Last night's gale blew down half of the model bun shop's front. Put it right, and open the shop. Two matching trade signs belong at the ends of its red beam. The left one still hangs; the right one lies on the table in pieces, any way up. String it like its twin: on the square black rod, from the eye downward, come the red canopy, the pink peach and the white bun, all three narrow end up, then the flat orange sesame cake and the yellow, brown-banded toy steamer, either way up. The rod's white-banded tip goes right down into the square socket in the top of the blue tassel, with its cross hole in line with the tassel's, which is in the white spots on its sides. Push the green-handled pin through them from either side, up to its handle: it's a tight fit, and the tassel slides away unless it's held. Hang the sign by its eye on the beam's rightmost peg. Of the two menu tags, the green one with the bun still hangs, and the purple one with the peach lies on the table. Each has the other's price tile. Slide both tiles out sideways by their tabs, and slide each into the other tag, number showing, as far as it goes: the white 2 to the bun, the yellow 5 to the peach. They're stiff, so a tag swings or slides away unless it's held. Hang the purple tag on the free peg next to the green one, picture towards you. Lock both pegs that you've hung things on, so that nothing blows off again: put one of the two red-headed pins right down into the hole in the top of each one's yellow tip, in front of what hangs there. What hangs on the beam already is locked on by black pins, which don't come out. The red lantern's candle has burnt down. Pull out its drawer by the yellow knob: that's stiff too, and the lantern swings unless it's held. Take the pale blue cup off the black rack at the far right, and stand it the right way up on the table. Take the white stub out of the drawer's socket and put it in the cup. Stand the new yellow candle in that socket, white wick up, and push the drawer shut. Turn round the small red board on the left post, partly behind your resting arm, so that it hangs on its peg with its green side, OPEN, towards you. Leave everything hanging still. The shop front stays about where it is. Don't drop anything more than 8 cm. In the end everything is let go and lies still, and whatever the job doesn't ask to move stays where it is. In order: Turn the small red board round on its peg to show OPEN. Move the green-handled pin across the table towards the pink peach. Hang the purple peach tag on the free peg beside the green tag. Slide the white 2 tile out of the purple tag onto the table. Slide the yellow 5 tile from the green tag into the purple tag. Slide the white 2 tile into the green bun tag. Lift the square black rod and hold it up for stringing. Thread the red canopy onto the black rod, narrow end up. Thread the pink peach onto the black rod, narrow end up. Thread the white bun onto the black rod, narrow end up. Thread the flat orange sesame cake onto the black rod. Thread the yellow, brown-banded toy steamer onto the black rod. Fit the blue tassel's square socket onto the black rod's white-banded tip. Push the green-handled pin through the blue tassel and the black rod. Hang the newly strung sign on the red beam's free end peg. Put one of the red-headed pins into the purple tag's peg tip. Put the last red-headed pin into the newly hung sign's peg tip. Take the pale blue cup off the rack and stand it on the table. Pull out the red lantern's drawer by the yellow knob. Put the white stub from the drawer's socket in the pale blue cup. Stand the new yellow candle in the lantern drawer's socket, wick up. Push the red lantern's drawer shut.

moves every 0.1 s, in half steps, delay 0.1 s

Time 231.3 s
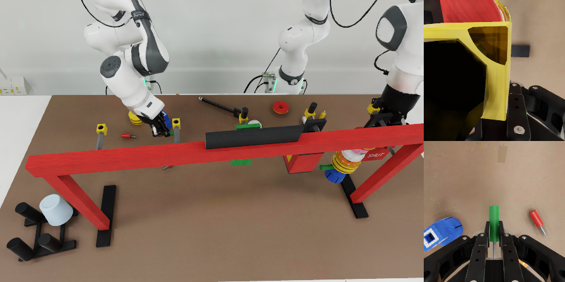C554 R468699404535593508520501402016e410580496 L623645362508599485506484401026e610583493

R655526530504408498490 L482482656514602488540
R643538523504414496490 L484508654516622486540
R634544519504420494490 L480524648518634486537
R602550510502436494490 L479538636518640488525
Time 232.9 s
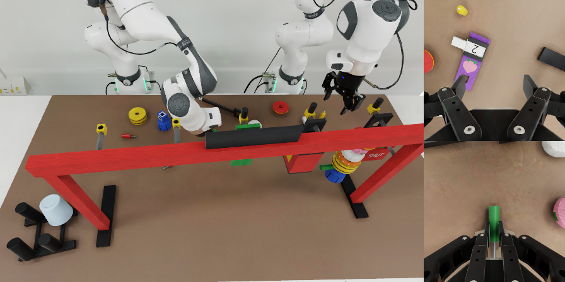C554 R506716414528588537579501438016e427592471 L614669411503600501459500591077e605581528

R488498490492496506518 L489578554504648508500
R488498490492496506518 L489582548504648510500
R490498492492496506508 L487586542504648510500
R492490494494498504500 L487596532504648512500
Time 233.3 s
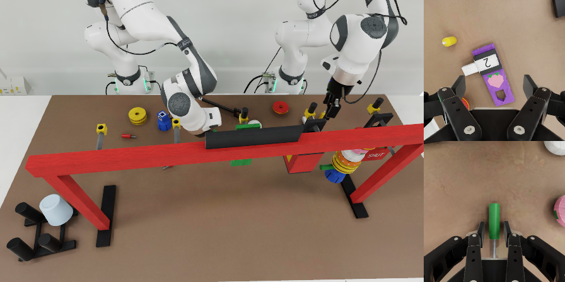C554 R506716413527589536580500440034e427592471 L613682417502600505533495594077e609581529

R494482496 L487604522504646512500
R492470494 L490606508506634512500
R488460492 L494604500506622512500
R482452492 L496584494506594510500
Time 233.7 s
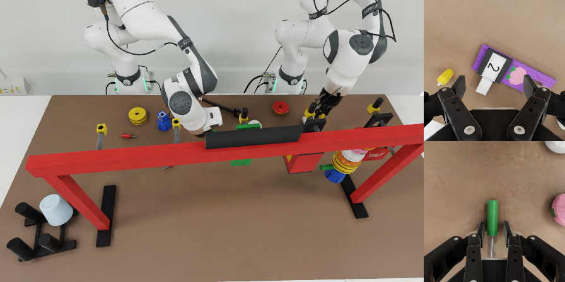C554 R506716411526590534581499441034e427592471 L611696420500600506588497548077e614580525

R476446493 L498564494506572506500
R474450495 L498536496504544504500
R476456499504504504500 L494514498502524506500
R478466503504504504500 L496498498500512506500e538506501
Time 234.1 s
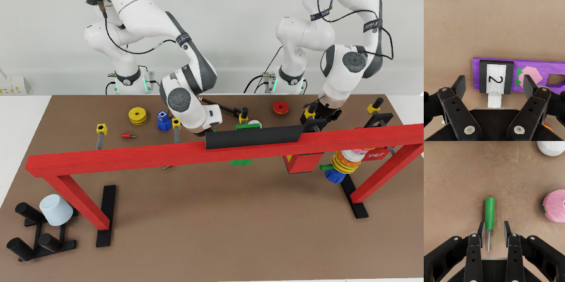C554 R505711409526591533581498441034e427591472 L611707419501600509599498516077e619580516

R482476506504504504500 L502492498500508504500e528504507
R484482508504504504500 L500490500498504504500
R484484508502504504500 L498490502
R484484508502506504500 L498490506
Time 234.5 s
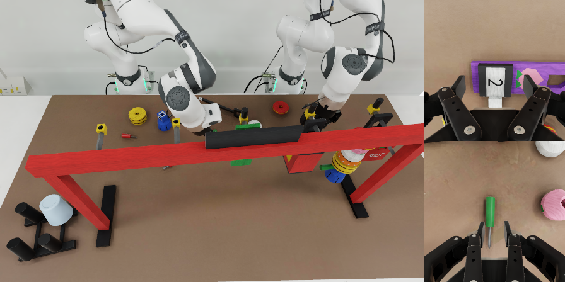C554 R505709409526591534581498442034e426590473 L611708418501600509599498512077e622581515

R484484508502506504500 L498490506
R486484508 L498492508
R488488506 L496494508
R490494506 L496498510
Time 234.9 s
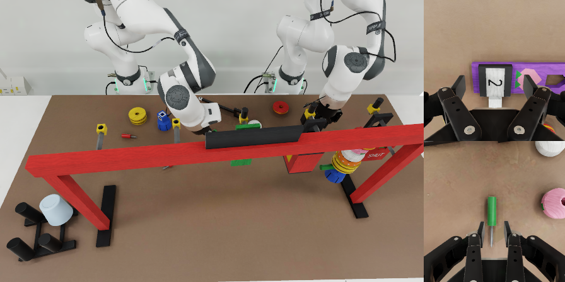C554 R504708409525591534580500440034e426590473 L611706417500600507599500512077e623581516

R494500506 L498502512
R496504506 L498504508
R498504504 L500504506
hold
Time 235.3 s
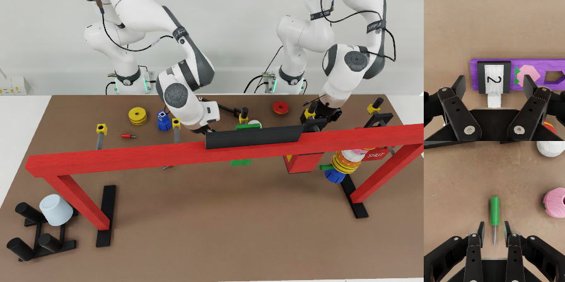C554 R503707410525591534580501440034e425589474 L611706419499600508599500512077e624581517

hold
R502500496
R504500496
R504500496
R502500498
hold
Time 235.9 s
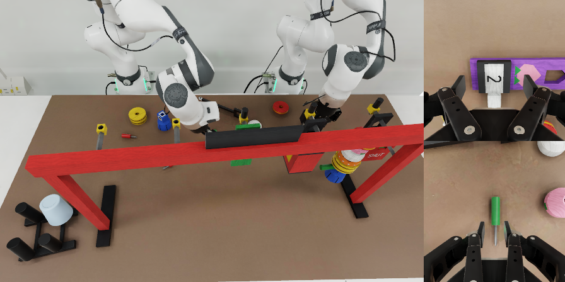C554 R503707410525591534580501439034e425589474 L611706419499600508599500511077e624581517

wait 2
R496486496496504500508 L500508498
R488472492492510500508 L500518500
R472438479480524498507 L500532500
R457406471472536495500 L500548500e503502466
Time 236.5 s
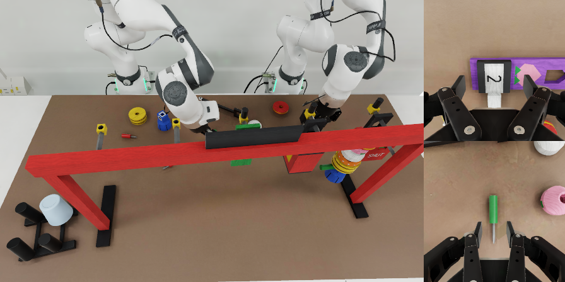C554 R503705408526592530578498437042e424588477 L611707419499600508599500511077e624581517

R437368462462550491500 L500552496e505502462
R423342462456560489500 L498552494
R415328462452564483500 L498540490
R411326466452566481500 L500532488
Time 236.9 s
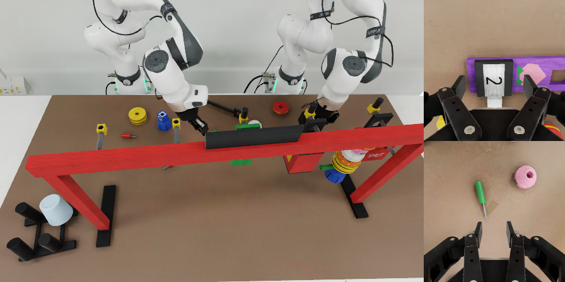C554 R496687399534594504560481422041e416582491 L610712421497600509599502510077e627582515

R417344470456560479500 L504528486498498494500e497500468
R423362472460554479500 L506526484498498494500e503502466
R441400479470542483500 L504524484498496494500
R454430483480532488500 L502514484498496496500
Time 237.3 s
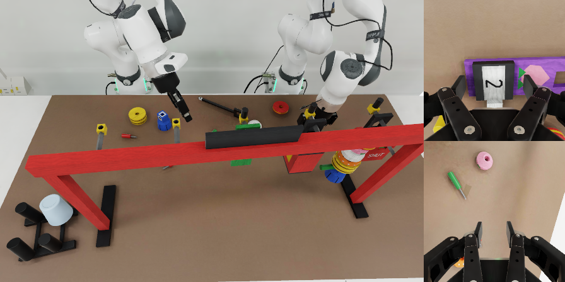C554 R485663393541586471532457416041e406578513 L610714422497600509600502509077e628582513

R474464489490518494500 L502508482496496496500
R488484492496510498500 L504506482496496496500e500500484
R496496494498506500500 L506506482496496496460e506502486
R498498494 L504506484498496496460
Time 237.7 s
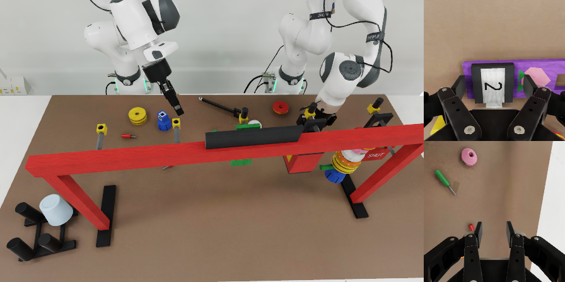C554 R481656392542583462522450416041e403579520 L610716421498600509599501510076e629583512

R498498494 L502502488498498498460
R498498494 L496502492498500500460e506502492
R498498496 L498500502500500500460
R500498496 L498500502500500500460
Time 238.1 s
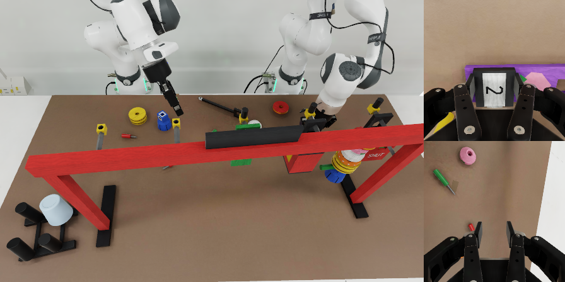C554 R481656391541582461521450416041e404579520 L611715419499600508599500511052e630583511

R502498498 L500490504500500500460
R502496498 L500478504
R502496498 L492460502500496500490
R502496498 L484444502498494502490e559520539
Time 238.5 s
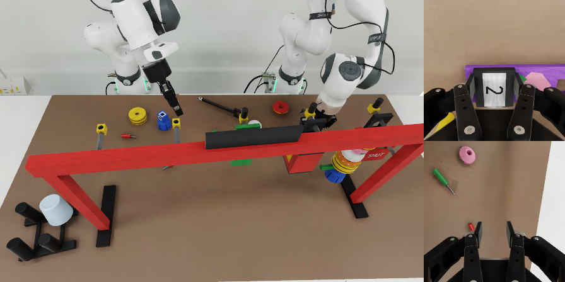C554 R481656391541583461521450416041e404579520 L611715419500600508599500511052e631583511

R502496498 L454426495494482504490e561520545
L426414488490472506490
L384412481484458510490
L359414475480446510490
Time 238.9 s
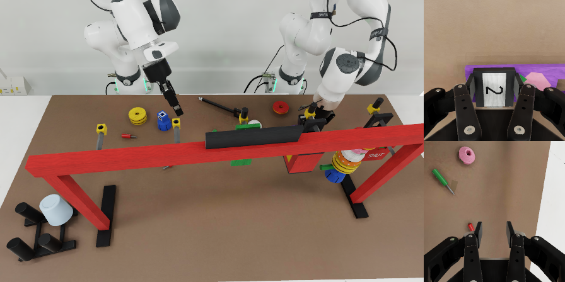C554 R481656391541582460521450416041e404579520 L605707416499600504598500522052e635584514

L339422470480438512490
L327428464478434515490
L325432460478432519490
L327436456480430520490
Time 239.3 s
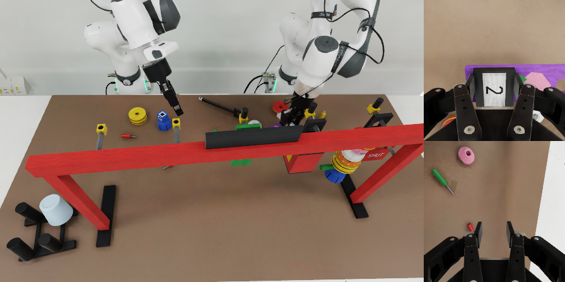C554 R481656391541582460521449416041e404579520 L581696412495599490586510550052e633584516

L331442452481430522490
L331448446481430522490
L329452444483430524490
L325454442485430524490
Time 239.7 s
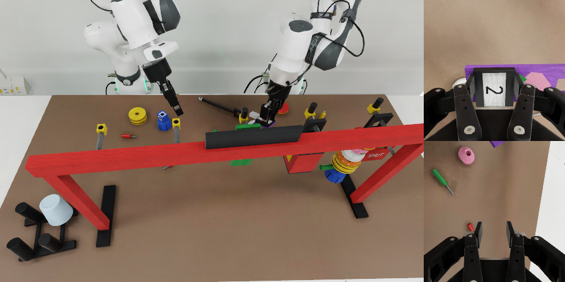C554 R481656391541582460521449416041e404579520 L556685406488596475561527575052e626582514

L323454440485432528490
L321454438485432530490
L322456436485434532490
L326456434485434534490
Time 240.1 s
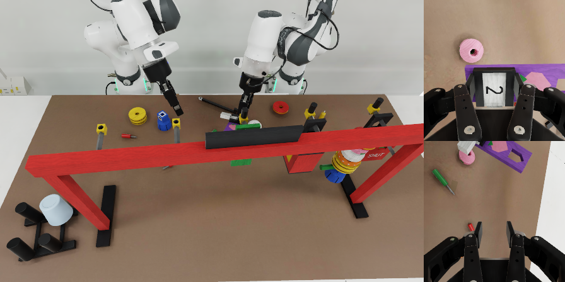C554 R481656391541582461521450416041e404579520 L529676400484591462526541588052e613580510

L342460434485442532490
L355464436487448530490
L391476445489460522490
L419486454492470516490
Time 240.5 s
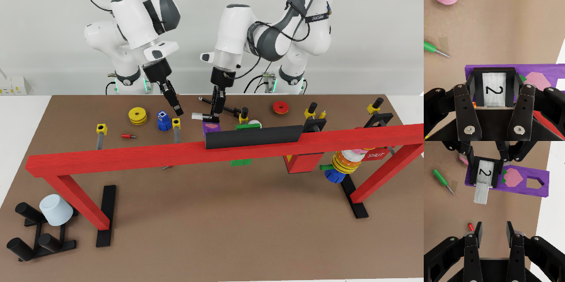C554 R481656391541582461521450416041e404579520 L506669394482585451491549587052e600581504

L453496465496482510490
L475502475498490504490
L488506482
L494506486
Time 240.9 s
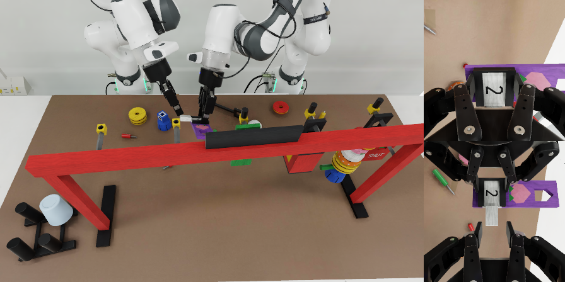C554 R481656391541582461521450416041e404579520 L499666391482583447480550584052e594582501

L496508488
L496508490
L496508490
L496508490
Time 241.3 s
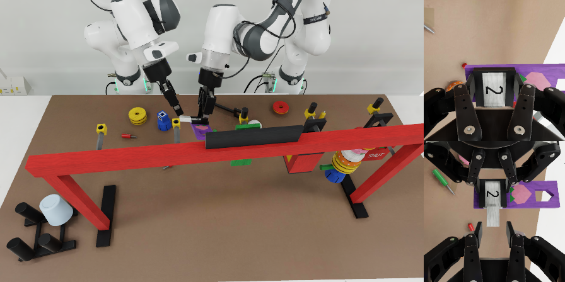C554 R481656391541582461521450416041e404579520 L498667390482583446479550584052e594582501

L498504494
hold
hold
hold
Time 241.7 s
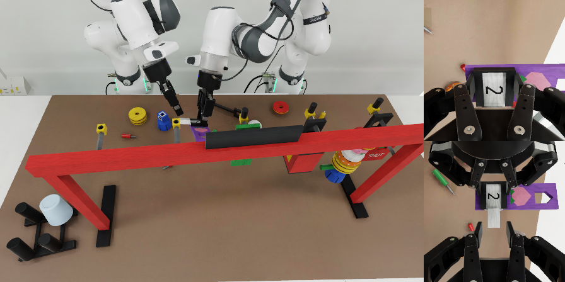C554 R481656391541582461521450416041e404579520 L498668389483583446479550584052e592583500

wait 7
R504508496
R506514494
R512528488500498498500
R518538482500498496500
R523536479
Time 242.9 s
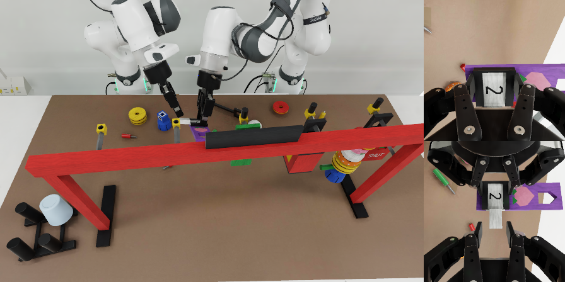C554 R481658391540583461521451416041e404579519 L498668389483583446479550584052e592583500

R526534481498496494500
R526522487498496494500
R524514493498496494500
R520506496498496494500
